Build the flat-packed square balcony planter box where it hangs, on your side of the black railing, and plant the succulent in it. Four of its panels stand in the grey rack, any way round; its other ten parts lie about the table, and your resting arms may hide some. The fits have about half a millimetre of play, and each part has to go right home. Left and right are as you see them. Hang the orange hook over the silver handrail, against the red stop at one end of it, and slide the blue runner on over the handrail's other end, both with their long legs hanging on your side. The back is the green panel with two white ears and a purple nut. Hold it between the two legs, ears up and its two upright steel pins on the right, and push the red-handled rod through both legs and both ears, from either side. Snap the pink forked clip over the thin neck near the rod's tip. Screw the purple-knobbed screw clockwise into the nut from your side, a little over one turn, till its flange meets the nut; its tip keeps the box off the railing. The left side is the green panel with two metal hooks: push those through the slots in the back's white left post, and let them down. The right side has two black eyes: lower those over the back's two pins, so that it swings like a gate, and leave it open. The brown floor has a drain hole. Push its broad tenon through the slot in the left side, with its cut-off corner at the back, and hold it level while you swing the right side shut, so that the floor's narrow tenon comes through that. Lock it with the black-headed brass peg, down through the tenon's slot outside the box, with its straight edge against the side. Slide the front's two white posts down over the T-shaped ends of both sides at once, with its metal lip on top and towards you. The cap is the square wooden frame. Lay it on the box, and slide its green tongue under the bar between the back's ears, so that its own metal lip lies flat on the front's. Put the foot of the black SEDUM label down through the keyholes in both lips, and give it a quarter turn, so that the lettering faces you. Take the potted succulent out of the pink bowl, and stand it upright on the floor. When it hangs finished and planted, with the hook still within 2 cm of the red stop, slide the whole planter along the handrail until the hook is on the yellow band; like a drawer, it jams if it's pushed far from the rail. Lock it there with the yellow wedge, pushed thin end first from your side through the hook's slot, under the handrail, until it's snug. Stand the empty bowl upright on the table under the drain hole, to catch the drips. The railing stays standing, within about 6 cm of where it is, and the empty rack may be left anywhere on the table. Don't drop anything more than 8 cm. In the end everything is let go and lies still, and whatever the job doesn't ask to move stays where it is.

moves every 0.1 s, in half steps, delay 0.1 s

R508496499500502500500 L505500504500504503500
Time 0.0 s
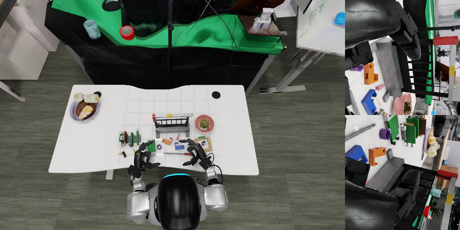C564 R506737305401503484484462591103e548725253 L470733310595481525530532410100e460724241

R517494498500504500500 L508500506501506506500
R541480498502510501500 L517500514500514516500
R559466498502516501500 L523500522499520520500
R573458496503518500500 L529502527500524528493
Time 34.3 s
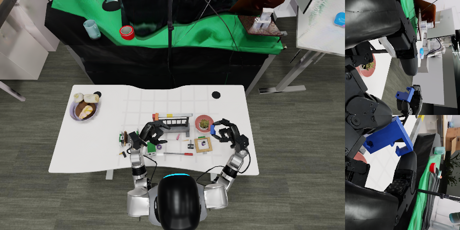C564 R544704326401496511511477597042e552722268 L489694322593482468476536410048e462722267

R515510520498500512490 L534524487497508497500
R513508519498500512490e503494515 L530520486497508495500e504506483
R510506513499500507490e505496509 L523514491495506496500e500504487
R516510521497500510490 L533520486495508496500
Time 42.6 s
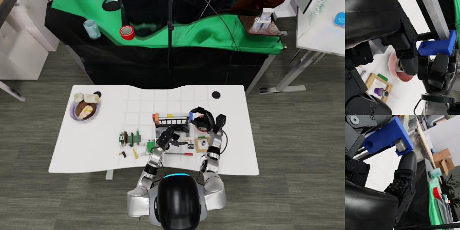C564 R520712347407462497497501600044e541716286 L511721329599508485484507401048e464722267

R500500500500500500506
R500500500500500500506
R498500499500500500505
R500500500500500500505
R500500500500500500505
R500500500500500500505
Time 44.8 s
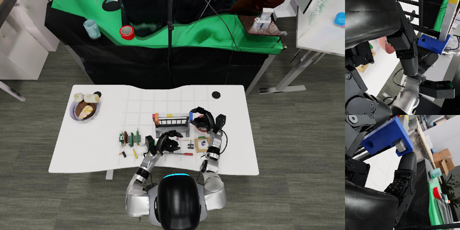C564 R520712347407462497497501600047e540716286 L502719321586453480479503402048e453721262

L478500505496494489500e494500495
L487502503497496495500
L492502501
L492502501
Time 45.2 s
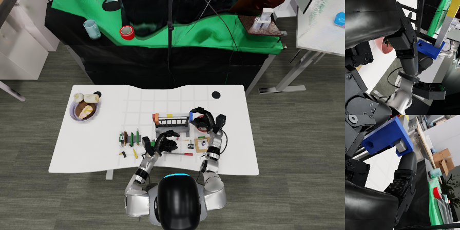C564 R520712347407462497497501600047e540716286 L499719322583448483481502402048e452721262

L490500502
L490500502
L494500501
hold
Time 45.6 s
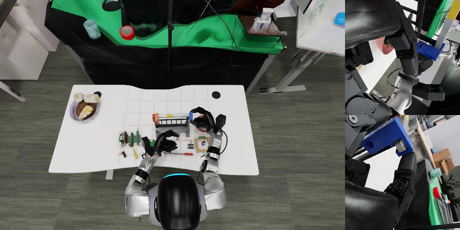C564 R520712347407462497497501600047e540716286 L499719322583447484482502402048e452721261

hold
hold
R510504501
R520506501
R533510501500500497500
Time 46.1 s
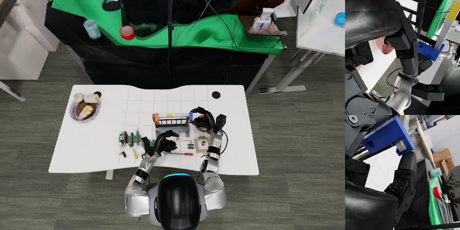C564 R521713347407463497497501600047e541716287 L498719322583447484483502402048e452721261

R543510502
R541502503502496486505
R534494503502494476505
R526488503501492464506
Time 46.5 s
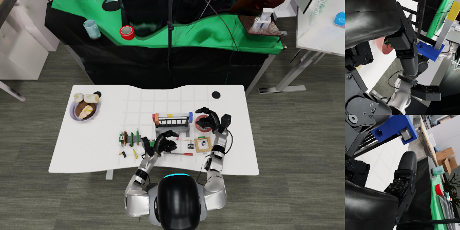C564 R528713347405468496496500600047e546713288 L498719322583447484483502402048e452721261

R520486501501490459506
R519484503500490456506
R517484501500490456506
R514486502498492456506
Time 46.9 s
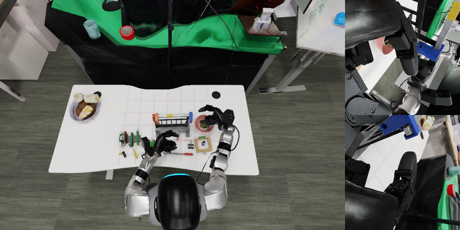C564 R531712347401491490490502600048e551710290 L498719322583447484483502402048e452721261

R512486502498492456506
R503486503498492456506
R499486504498492456506
R487482510499494455506
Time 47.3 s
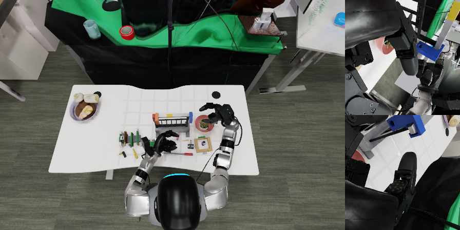C564 R532710347403516484485506599049e554706292 L498719322583447484483502402048e452721261

R478478513499494455506
R465466520503498456506
R457458527503502456506
R456448528507510457506
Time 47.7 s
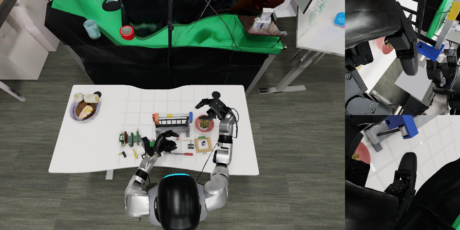C564 R527706350411541479482510598051e552700296 L498719322583447484483502402048e452721261

R458446528509516458506
R471450522511520459506
R479454519512522461506
R489466509511522459506
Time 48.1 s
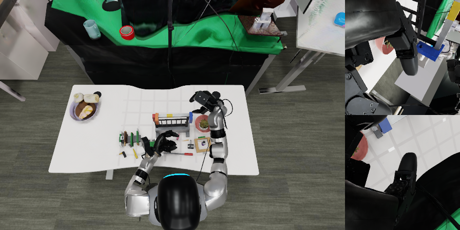C564 R518698354423563487490508599052e548693301 L498719322583447484483502402048e452721261

R493474505509522461506
R500484500511520459506
R501490498511518459506
R501498493509512458506
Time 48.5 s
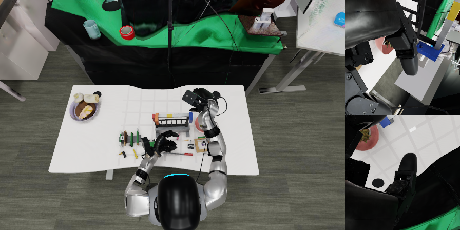C564 R516695354441580497501504600053e545689303 L498719322583447484483502402048e452721261

R504500493507512457505
R503508490507508457505
R505512491509506455505
R506516490507504457505
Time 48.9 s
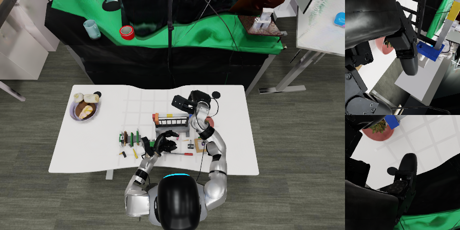C564 R515699352464593500503501600054e544688304 L498719322583447484483502402048e452721261

R505516488509502458505
R506514490509500461505
R506510492508500465505
R507506495507500472505
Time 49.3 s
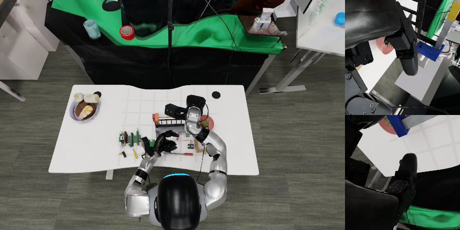C564 R515704349490599500500500600054e543688304 L498719322583447484483502402048e452721261

R507500498508500478505
R506498499508500481505
R508498499510500482505
R507494501509502486505
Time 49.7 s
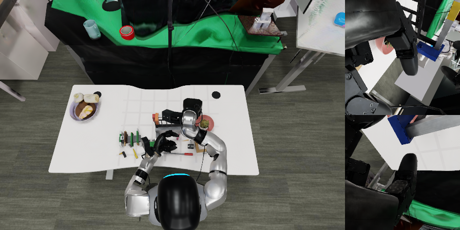C564 R516708347505600501497499600054e543688304 L498719322583447484483502402048e452721261

R506492502509502489505
R507494504508502491505
R506490505508502496505
R505486507507504501500
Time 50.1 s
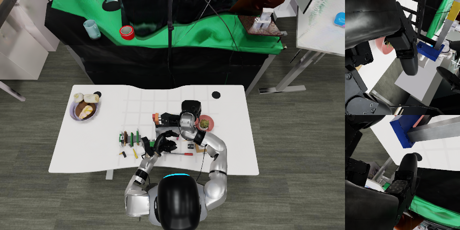C564 R517709346514599502495498600054e543688304 L498719322583447484483502402048e452721261

R506486508506506502500
R506486508506506502500
R505486509506506502500
R505484509506506505500
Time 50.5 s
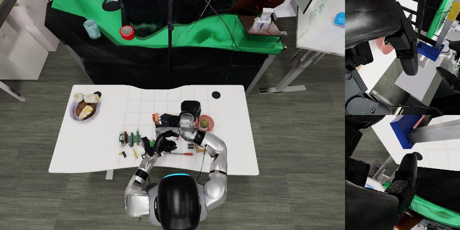C564 R517710345515599503494498600054e543688304 L498719322583447484483502402048e452721261

R504486508505504504500
R502490504
R500494503
R502498501
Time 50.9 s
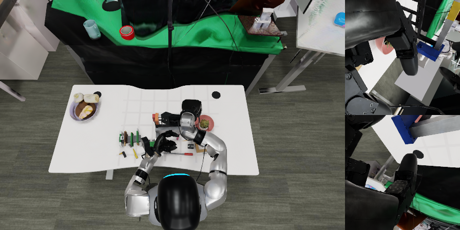C564 R517708346514599504496496600054e543688304 L498719322583447484483502402048e452721261

hold
hold
hold
R502510501
R504520501
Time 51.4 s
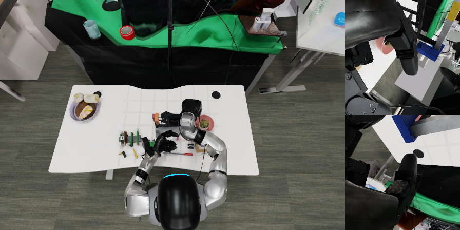C564 R518708347514599505497496600054e543688304 L498719322583447484483502402048e452721261

R507532501500502500496
R507540501
R504536501
R504528501
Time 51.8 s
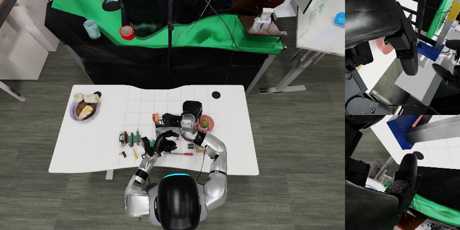C564 R519713347514599505497495600054e543691303 L498719322583447484483502402048e452721261

R503516500500500503475
R501510498500500503475
R498506499499500502481
R498504499499500502489
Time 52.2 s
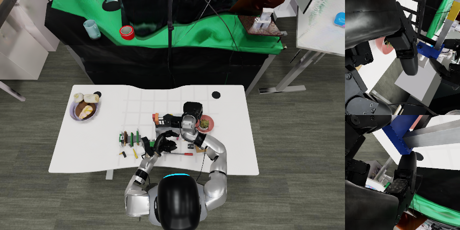C564 R519715347514599506497494600042e544693302 L498719322583447484483502402048e452721261

R498506499499500502489
R498506499499500502489
R498504499
R498504499
R500504497
R500504497
R498504499
R498504499
R498504499496496499490
R497504497494494498490
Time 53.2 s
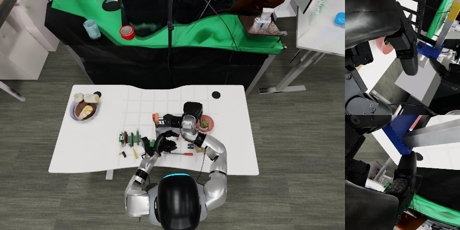C564 R519715347513599506497494600042e544693302 L498719322583447484483502402048e452721261

R486504498493492499490
R476504498496492499490
R463504498496494499490
R454504496
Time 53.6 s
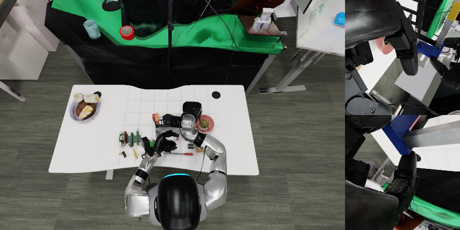C564 R518715347513599505495496600042e542693302 L498719322583447484483502402048e452721261

R451504496
R459504497
R460504498
R461504496
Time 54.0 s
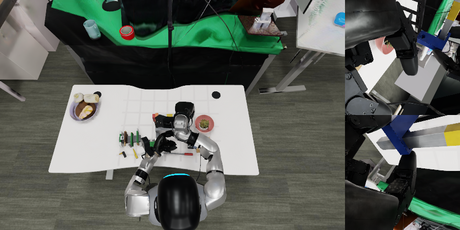C564 R509715347513599504492496600042e536693303 L498719322583447484483502402049e452721261

R477504496
R478504498
R478504498
R476504498
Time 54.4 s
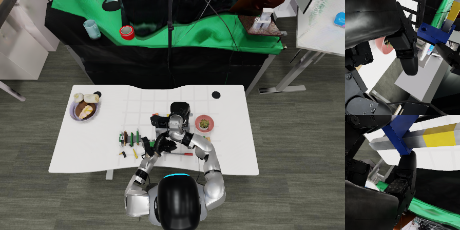C564 R504715347513599504493497600042e530692303 L498719322583447484483502402049e452721261

R484504497
R487504497
R484502497498502499490
R481504497
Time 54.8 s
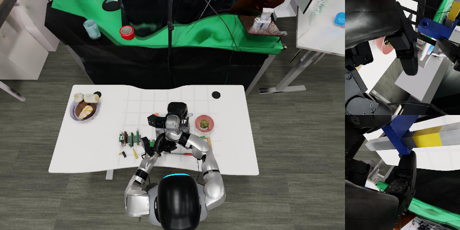C564 R501715347513599504493497600042e527691303 L498719322583447484483502402049e452721261

R486502498
R491504498497504500490
R488502498
R491502498
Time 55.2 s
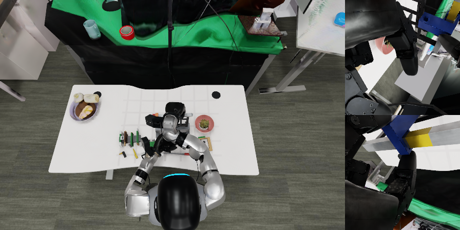C564 R498715347513599504495497600042e524691302 L498719322583447484483502402049e452721261

R496502499
R498502499
hold
hold
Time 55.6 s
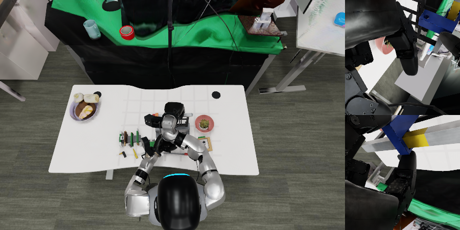C564 R497715347512599504496497600042e522691302 L498719322583447484483502402049e452721261

hold
hold
hold
hold
hold
hold
hold
hold
R501502498
hold
hold
R501504498
R501504498
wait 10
R504502498
R506502499
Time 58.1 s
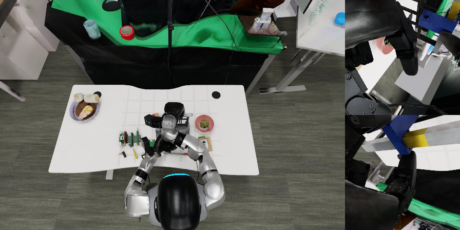C564 R497715347513599504495497600042e523691302 L498719322583447484483502402049e452721261

R506502499
R506502499
R504502498
R504502498
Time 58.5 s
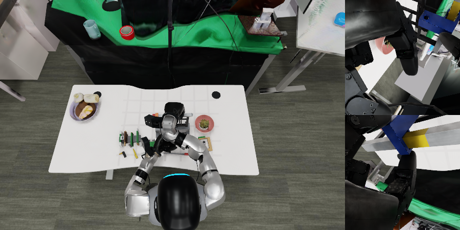C564 R498715347513599504494497600042e523691302 L498719322583447484483502402049e452721261

R504502498
R503502500
hold
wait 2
R503502500498502499514
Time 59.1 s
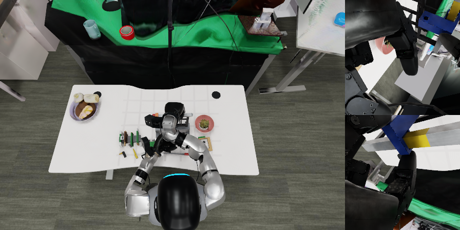C564 R498715347513599504494497600042e523691302 L498719322583447484483502402049e452721261

R502502501498502499514
R500502500500500500510
R496496502503498500507
R494492501503498500506
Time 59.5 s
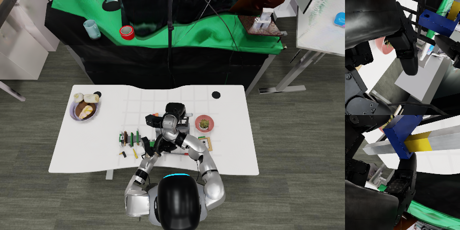C564 R499717346514599501497499600045e523691302 L498719322583447484483502402049e452721261

R494492501503498500505
R496492502503498500505
R496492502503498500505
R496494502503498500505
R499496502503500500505
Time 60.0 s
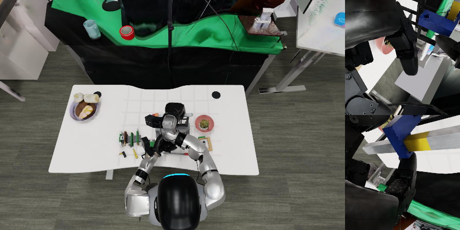C564 R498716346514599502496499600047e523691302 L498719322583447484483502402049e452721261

hold
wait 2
R499488502 L493502496499500502500
R497480500 L485502493496500502500
R499466502497500503500 L469502482491496505500
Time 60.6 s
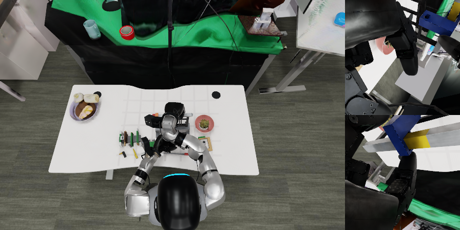C564 R498715346514599503495497600047e523690302 L498720321584447485482501402049e451721260

R502458501498500506500 L455500476485494506500
R515458510496498517500 L460498477488494505500
R526464516493498528500 L472494484490496502500
R543462523497498534500 L487494494
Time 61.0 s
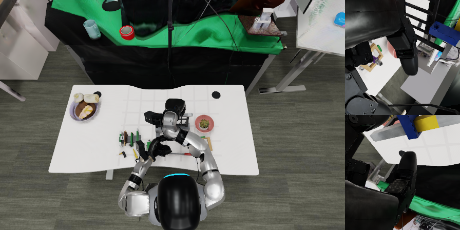C564 R499707348508600504495496600047e525686303 L491721317586450490485493401049e445720255

R551460527502498538500 L490496499
R542468522506498531500 L496496502
R540466518511498527496 L496498502
R547462519516500524500 L496498502
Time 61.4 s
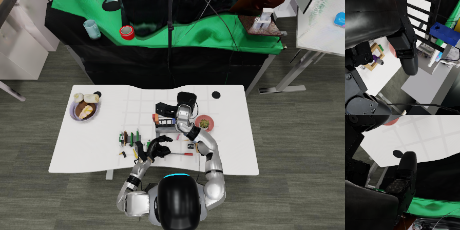C564 R507700352490599507496493600047e535686305 L490720316586450491485491401049e444719254

R553460521518502523500 L496500502
R551458520525502521500
R556458518529504519500
R547466513524504515500
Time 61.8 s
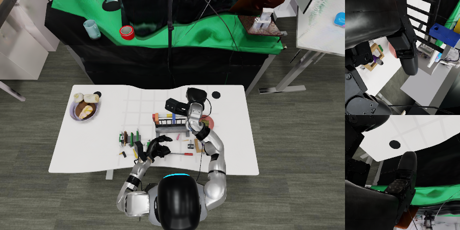C564 R515694357479596520500480598047e542687304 L490720316586450492486491401049e444719254

R542466512528504510500
R542468512533504507500
R541472511540506505500
R529476509544504503500
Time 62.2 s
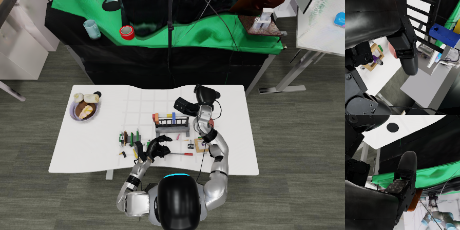C564 R523689360475589538504462592047e547691302 L490720316586450492486491401049e444719254

R510488503546502502500
R497496500548500499500
R476512491547496500494
R467522483547494500494
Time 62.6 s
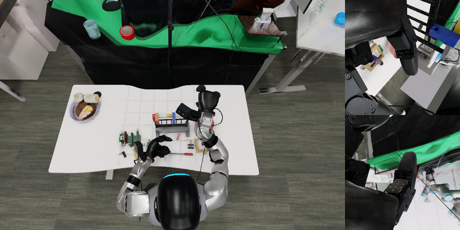C564 R524689361475576560505439579046e548700298 L490720316586450492486491401049e444719253

R466536466544492503494
R472544456545490506500
R480528465532492506500
R501524462525494508500
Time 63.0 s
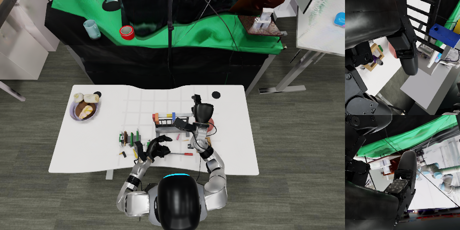C564 R519698357472559575504422563042e547713288 L490720316586450492486491401049e444719253

R522530455519498511500
R532546446517500514500
R541538451513500513494
R547536453507502511494
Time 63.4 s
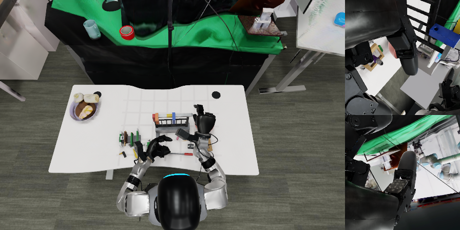C564 R523705350470549582508416554041e549720277 L490720316586450492486491401049e444719253

R553536456501502508495
R537524468499500507500
R530534470489500507500
R528550469481500507500
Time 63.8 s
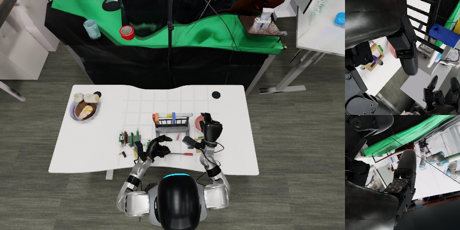C564 R531710344470548583513416553037e553722266 L490720316586450492486491401049e444719253

R531560466475500508500
R521566468470498508500
R511572468464498512500
R506560474471498510500
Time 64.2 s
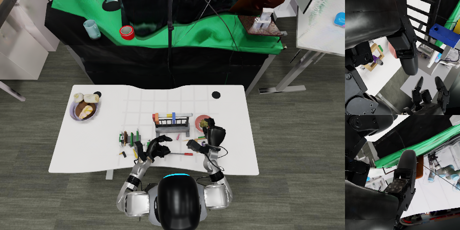C564 R535720339468558575516425564037e555722260 L490720316586450492486491401049e444719253

R499562473468500510500
R493570471463498510500
R493562474468498510500
R486564470467498511500
